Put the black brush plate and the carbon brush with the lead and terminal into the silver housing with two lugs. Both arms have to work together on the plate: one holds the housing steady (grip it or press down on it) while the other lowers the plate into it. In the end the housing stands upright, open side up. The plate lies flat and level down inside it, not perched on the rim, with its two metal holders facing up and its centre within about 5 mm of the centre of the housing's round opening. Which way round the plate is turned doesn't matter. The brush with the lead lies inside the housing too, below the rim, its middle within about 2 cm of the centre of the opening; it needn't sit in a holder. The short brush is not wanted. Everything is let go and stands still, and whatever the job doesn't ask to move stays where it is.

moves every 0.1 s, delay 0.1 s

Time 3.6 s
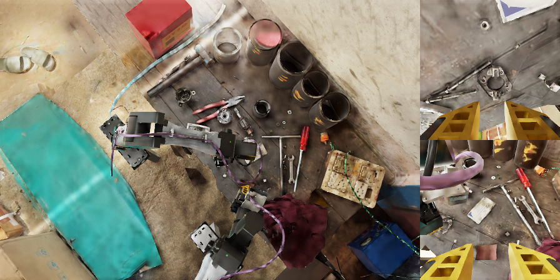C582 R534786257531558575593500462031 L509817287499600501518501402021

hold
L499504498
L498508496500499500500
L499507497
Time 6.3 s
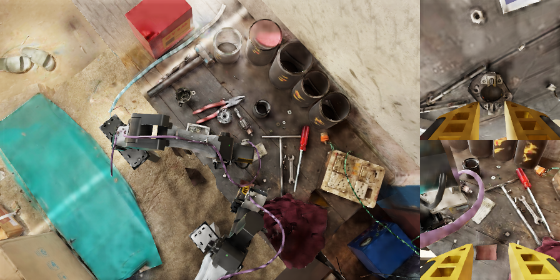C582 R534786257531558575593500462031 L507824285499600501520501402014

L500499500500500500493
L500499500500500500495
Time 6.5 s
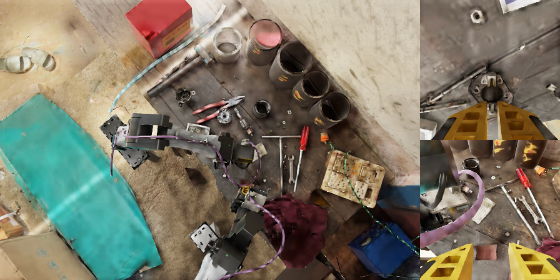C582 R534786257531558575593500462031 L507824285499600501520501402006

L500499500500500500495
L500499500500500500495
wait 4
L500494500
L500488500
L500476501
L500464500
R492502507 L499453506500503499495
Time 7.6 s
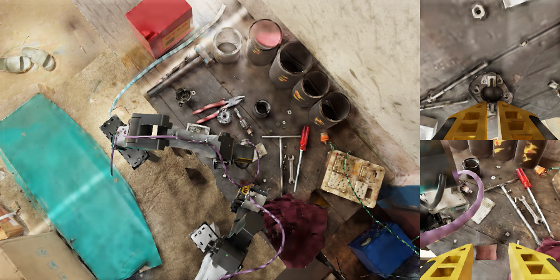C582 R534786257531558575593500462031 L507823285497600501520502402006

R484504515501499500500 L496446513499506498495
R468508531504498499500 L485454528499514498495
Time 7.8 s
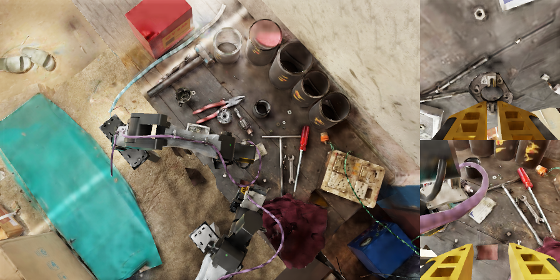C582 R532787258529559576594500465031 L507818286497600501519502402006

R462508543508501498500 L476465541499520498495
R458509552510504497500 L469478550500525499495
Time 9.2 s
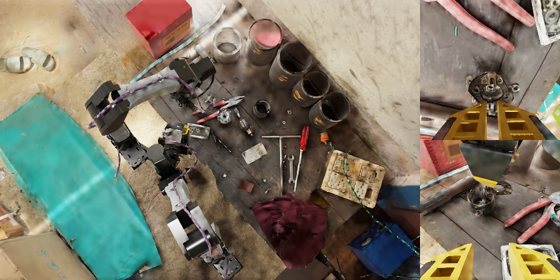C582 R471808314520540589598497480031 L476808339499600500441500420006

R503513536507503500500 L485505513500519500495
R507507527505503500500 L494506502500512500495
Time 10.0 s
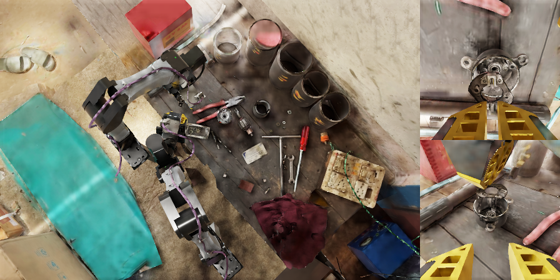C582 R469813323521535591598499478031 L471810344499600500426499432006

R504501510
R504501508
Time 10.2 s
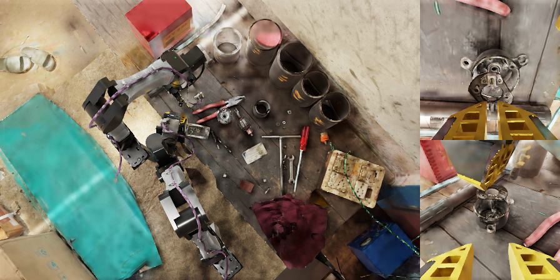C582 R469813324522535591597499478031 L471810344499600500426499433006

R502501505
R500500502
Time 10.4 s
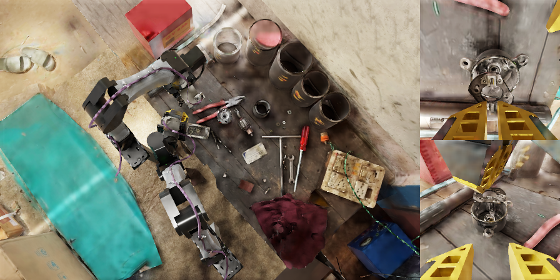C582 R470814326522534591597498477031 L471810344499600500426499433006

hold
hold
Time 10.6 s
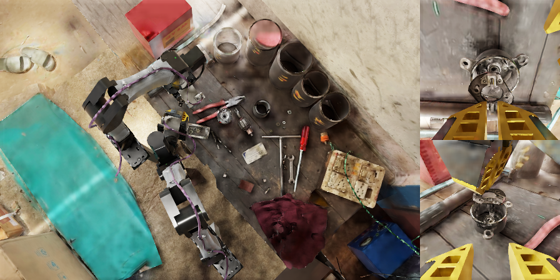C582 R470814326522534591597498477031 L471810344499600500425499433006

hold
hold
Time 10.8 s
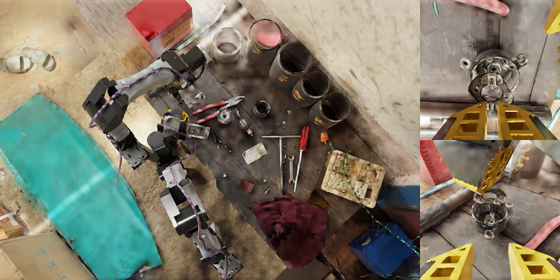C582 R470814326522534591597498477031 L471810344499600500425499433006

R500504505 L500499500
R501507510500501500500 L500500499
R501508511
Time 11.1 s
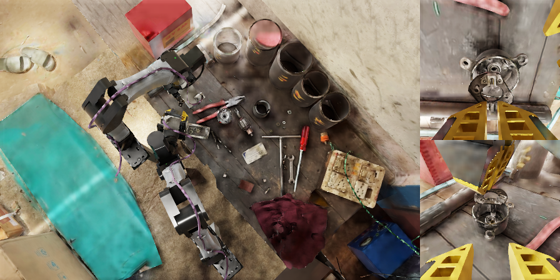C582 R470814327522534592597499477031 L471810344499600500425500433006

R502507509 L499501499
R502505507
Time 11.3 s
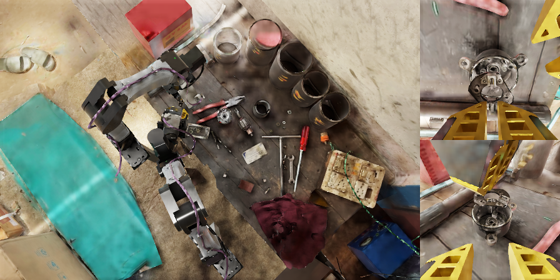C582 R470816329522534591597499477031 L471810344499600500425500433006

R502503508
R502503507 L500500500
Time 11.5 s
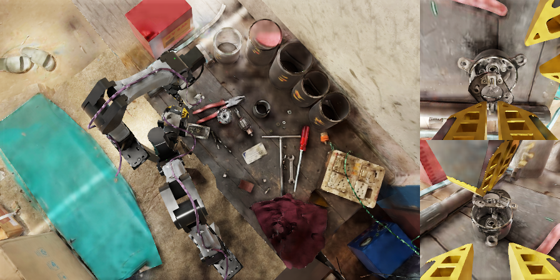C582 R470816330523534591597499477031 L471810344499600500425500433006

R502504507 L499500499
R502504507
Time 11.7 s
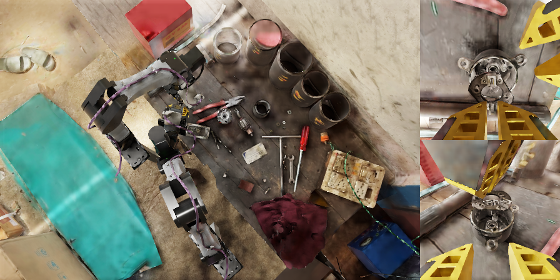C582 R470817331523534591597499476031 L471810344499600500425500433006

R502504506 L499501499
R501503504
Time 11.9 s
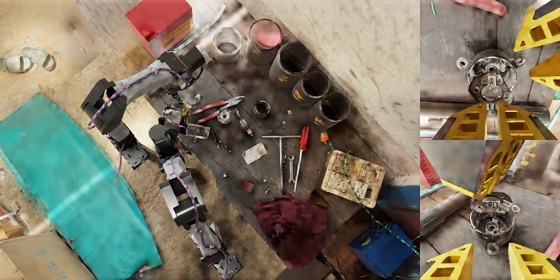C582 R470817332523534591597499476031 L470810344499600500425500433006

R501501502
hold
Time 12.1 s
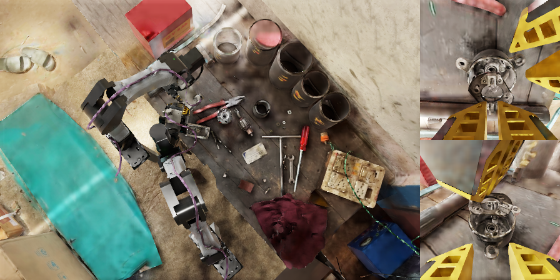C582 R471817333523534591597499476031 L470811344499600500425500433006

hold
hold
R500501500499501500478 L500503500
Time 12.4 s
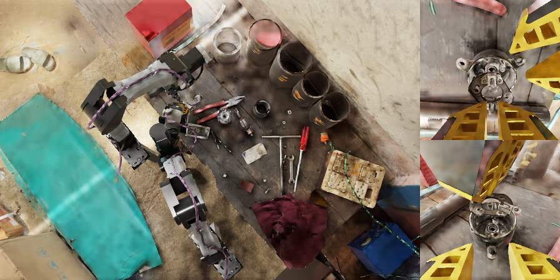C582 R471817333522534591597499477031 L470811344500600501425500433006

R501501500499501500478 L501506500
R501501499499501500489 L501506500
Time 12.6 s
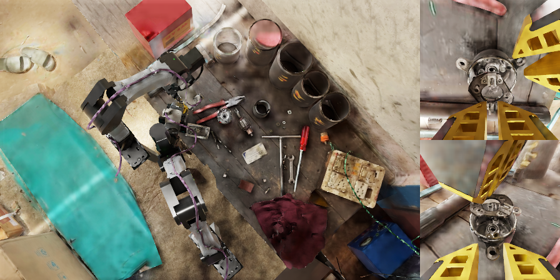C582 R470817333522534591597499477017 L470811344500600501425500433007

R501503498 L501508501
R501502499 L501509500
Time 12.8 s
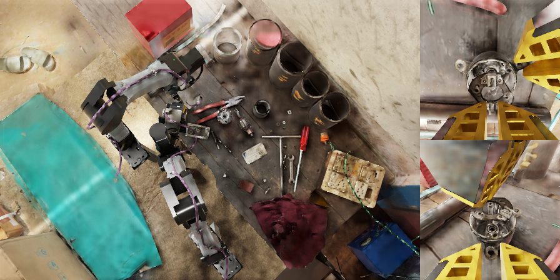C582 R470817333522534591597499477014 L470811344500600501425500433007

R501502499 L500509500
R501502499499501500504 L501507500
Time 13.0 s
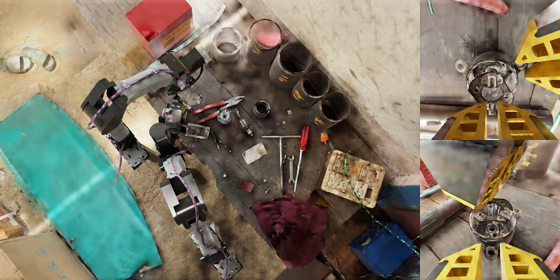C582 R470817333522534591597499477014 L470812344500600501425501433007

R501502499 L501505501
R501502499 L501505500
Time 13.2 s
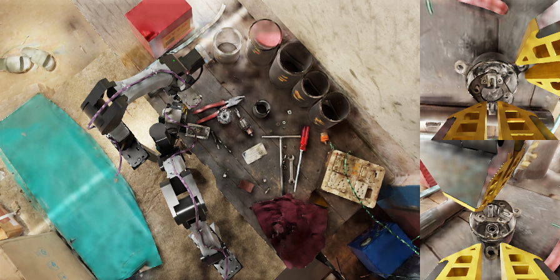C582 R470817333522534591597499477014 L470813344500600501425501433007

R501502499 L500505500
R501502498 L500505499
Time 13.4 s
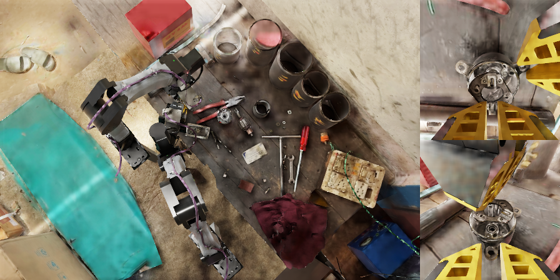C582 R470817333523534591597499477014 L470813344501600502425502433007

R501502498 L500505499
R501502498 L499504499
R501502498 L499504499
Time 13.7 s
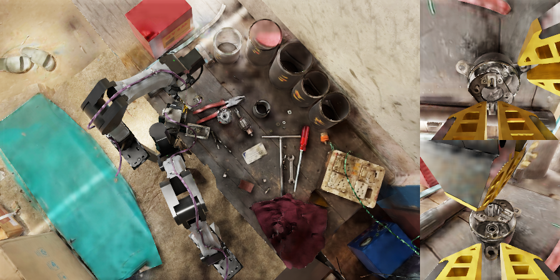C582 R470817334523534591597499476014 L471813344501600502425501433007

R501502498 L499503499
R501502498
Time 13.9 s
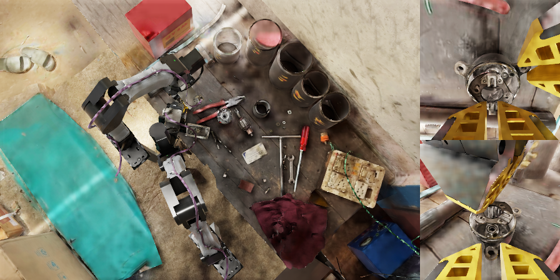C582 R470817334523534591597499476014 L470814344500600501425501433007

R501502498
R501502499
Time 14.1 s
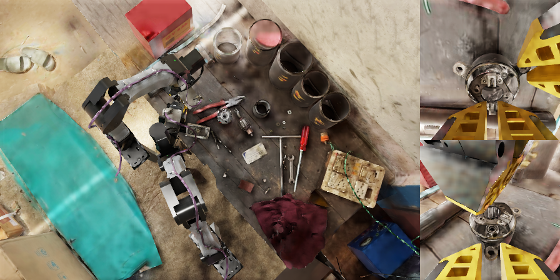C582 R470817333523534591597499476014 L470814344500600501425500433007

R501502499
R502502499 L501501500500502500495
R501502499 L501503501500505500495
R501502499 L501504501500505500495
R500502499 L501504501500504500495
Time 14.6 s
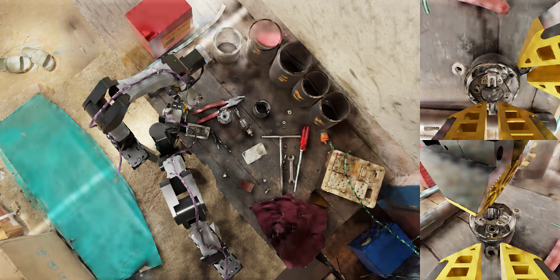C582 R471817333523534591597499476014 L470814344500600501425500434007

R501502499 L500504501500503500495
R501502499 L501504501
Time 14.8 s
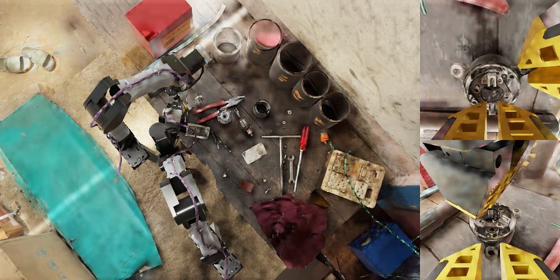C582 R471817333523534591597499476014 L470815344499600500424500435007

L500504501
R500502499 L500505501
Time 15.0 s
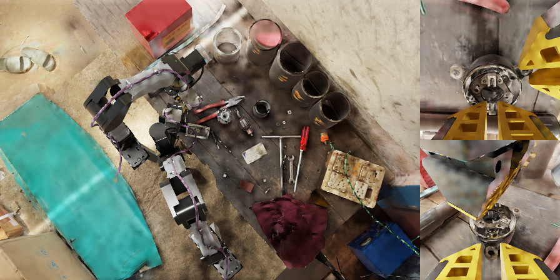C582 R471817333523534591597499476014 L470816344499600500424500435007

L500503501
hold
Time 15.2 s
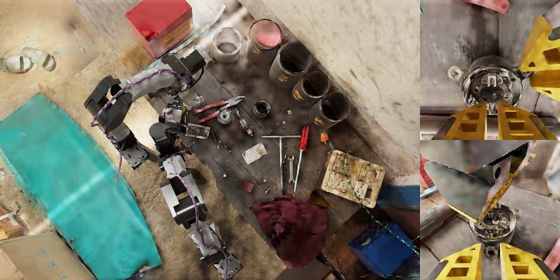C582 R471817333523534591597499476014 L470817344499600500424500435007

hold
hold
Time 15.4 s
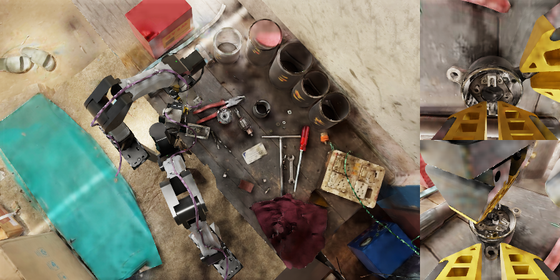C582 R471817333523534591597499476014 L470817344499600500424500435007

hold
hold
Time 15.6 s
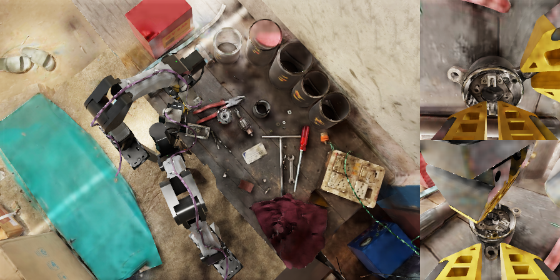C582 R471817333523534591597499476014 L471817344499600500424500435007

hold
hold
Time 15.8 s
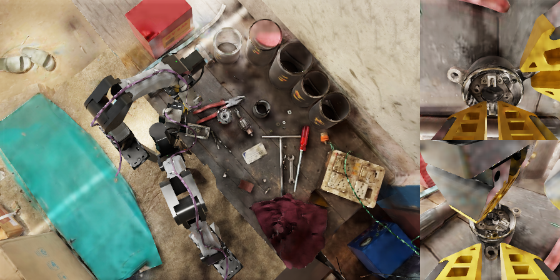C582 R471817333523534591597499476014 L471817344499600500423500436006

hold
hold
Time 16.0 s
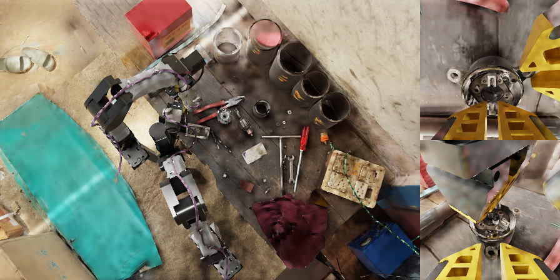C582 R471817333523534591597499476014 L471817344499600500423500436006

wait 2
L500500500500500500514
L500500500500500500505
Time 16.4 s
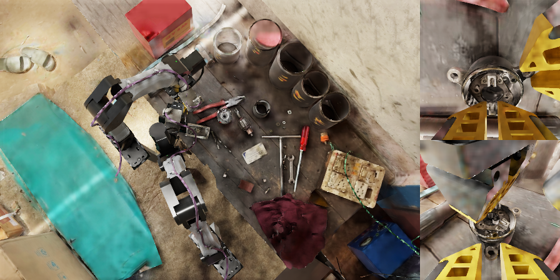C582 R471817333523534591597499476014 L471817344499600500423500437007

hold
hold
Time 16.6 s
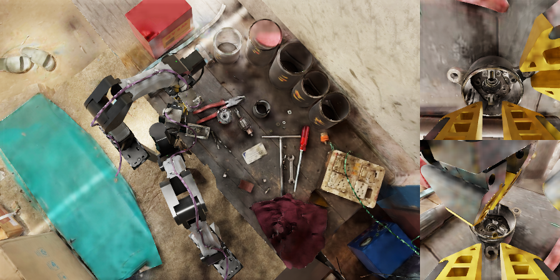C582 R471817333523534591597499476014 L471817344499600500423500437013

hold
hold
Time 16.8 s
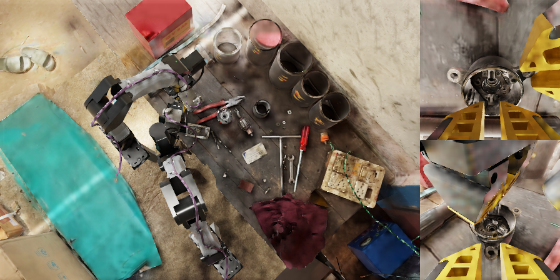C582 R471817333523534591597499476014 L471817344499600500423500437011

hold
L500499500
L500498500
L500491500
L500485500
L500473500
L501460500
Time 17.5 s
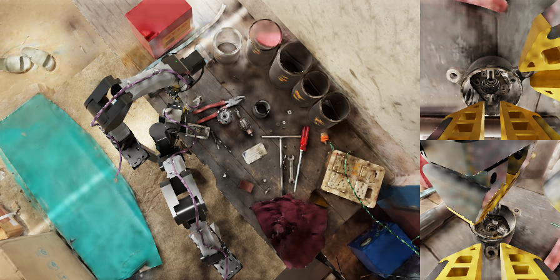C582 R471817333523534591597499476014 L470816344499600500423499437011

L502463501
L499472499
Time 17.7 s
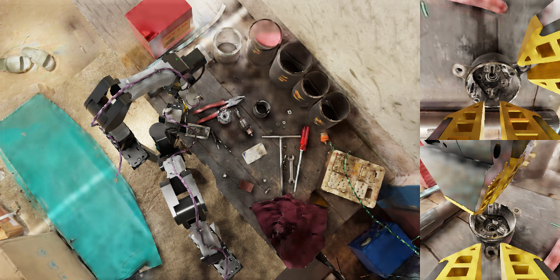C582 R471817333523534591597499476014 L471813345499600500423499437011

L496482497
L496486497
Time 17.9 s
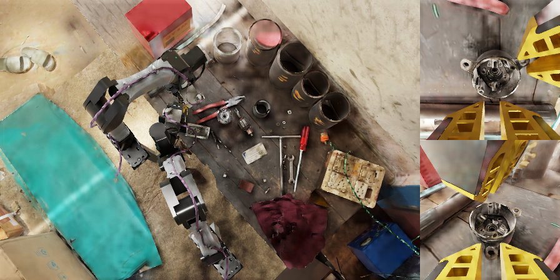C582 R471817333523534591597499476014 L471811345499600500423499437011

L499486498
L499486499
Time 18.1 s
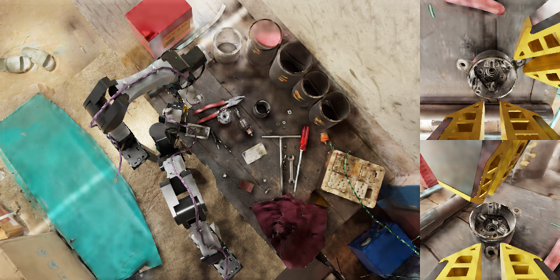C582 R471817333523534591597499476014 L471810344498600499423498437011

L500487500
L501490501
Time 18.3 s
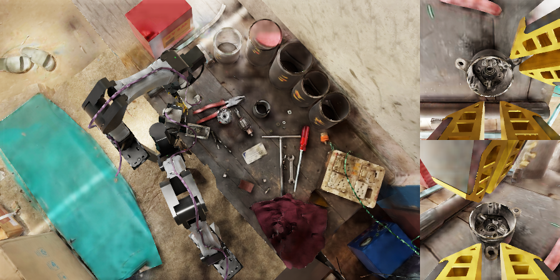C582 R471817333523534591597499476014 L470809344498600499423498437011

L501495501
hold
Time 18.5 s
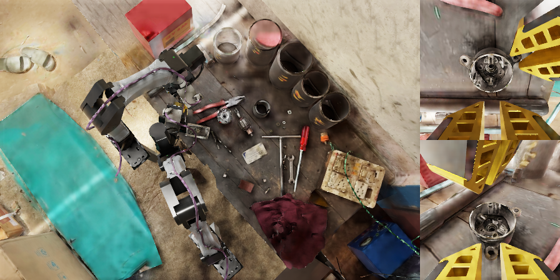C582 R471817333523534591597499476014 L471807344499600500423500437011

hold
hold
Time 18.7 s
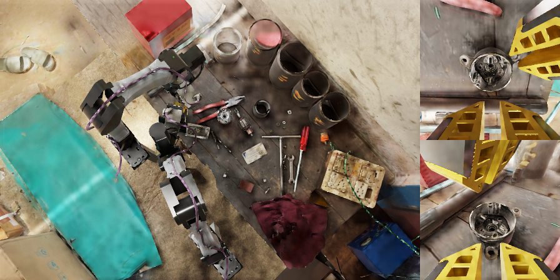C582 R471817333523534591597499476014 L470807344499600500423500437011

hold
R500500499500500500514 L500491503500494498500
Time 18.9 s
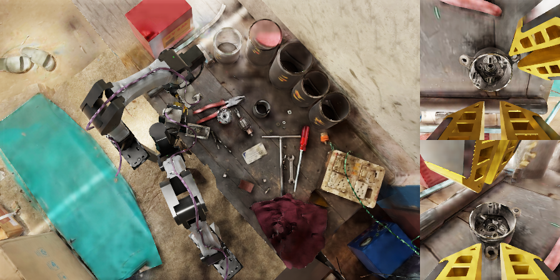C582 R471817333523534591597499476014 L470807344499600500423500437011

R500500499500500500511 L498481504499488496500
R498497496501500500507 L496460507497476492500
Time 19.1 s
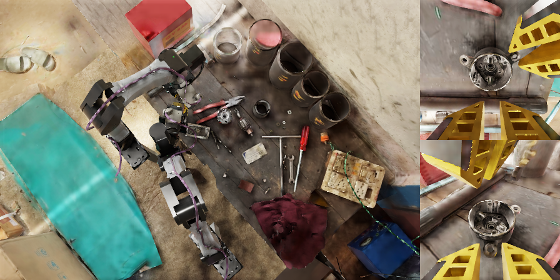C582 R471819332524536590597497476021 L471806344500600501423500436011

R494483499506500502500 L492443509494465489500
R491461487507500503500 L491432509491458487500
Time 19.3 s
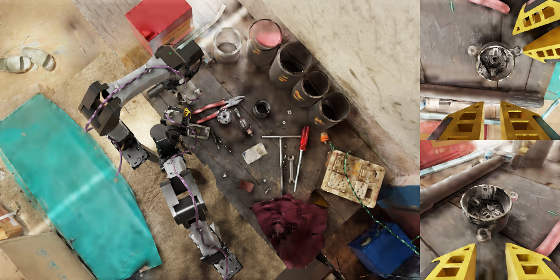C582 R472822331525539589597494476025 L470799347503600502431504428011

R488444475507500503500 L490430504489455486500
R497435457503500505500 L489439498486458487500
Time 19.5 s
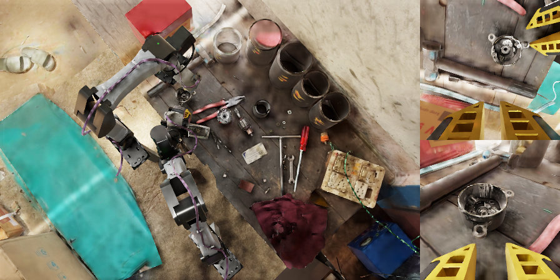C582 R473822327526540588597492475025 L469787351511599504448509415011

R506427451503501508500 L490447495485460488500
R525439444499502510500 L493462493486469491500
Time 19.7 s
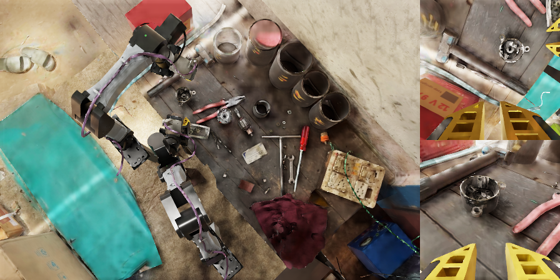C582 R473816319525544587597490477025 L467776353517598504467510406011

R537459440495503510500 L497474492488477493500
R542478437490502510500 L500490492490486495500
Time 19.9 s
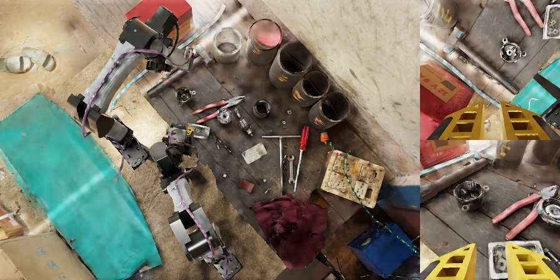C582 R478808308525546585597492476025 L466769353522598504482508402011

R543488436487500511500 L502499494492491497500
R543489437486500512500 L504502497494495497500
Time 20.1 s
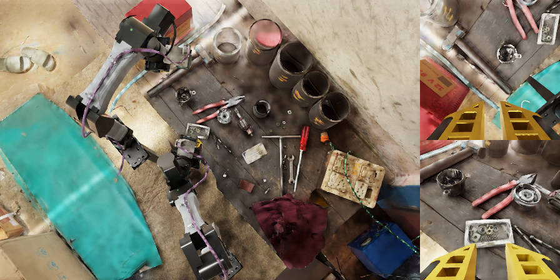C582 R486807297526553580596492474025 L465767352522597502488505401011

R540489436486499513500 L505502499496496497500
R538491435485498512500 L506502500497497497500
